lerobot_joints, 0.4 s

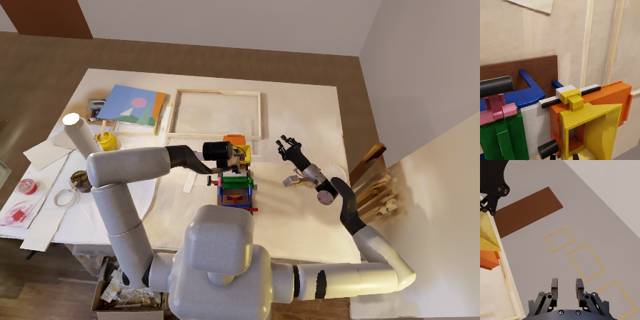R joints 39 75 -49 -110 9 -23 -13, 497 -173 297, 66 70 28, 12 -47 88, 24. L joints -143 17 125 -101 86 -47 17, 444 -17 216, 45 -22 -86, 89 8 45, 23. Camera -195 -36 1152, 57 1 -82, 6 -100 3
{"right_j1.pos": 39.1, "right_j2.pos": 74.9, "right_j3.pos": -48.6, "right_j4.pos": -109.8, "right_j5.pos": 9.3, "right_j6.pos": -23.4, "right_j7.pos": -12.8, "right_grip.pos": 34, "left_j1.pos": -143.1, "left_j2.pos": 16.5, "left_j3.pos": 124.6, "left_j4.pos": -101.2, "left_j5.pos": 86.3, "left_j6.pos": -46.8, "left_j7.pos": 17.4, "left_grip.pos": 33}

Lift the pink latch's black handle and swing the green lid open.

{"right_j1.pos": 39.1, "right_j2.pos": 74.9, "right_j3.pos": -48.6, "right_j4.pos": -109.8, "right_j5.pos": 9.3, "right_j6.pos": -23.4, "right_j7.pos": -12.8, "right_grip.pos": 35, "left_j1.pos": -145.7, "left_j2.pos": 17.6, "left_j3.pos": 124.0, "left_j4.pos": -102.0, "left_j5.pos": 86.3, "left_j6.pos": -47.8, "left_j7.pos": 19.7, "left_grip.pos": 33}
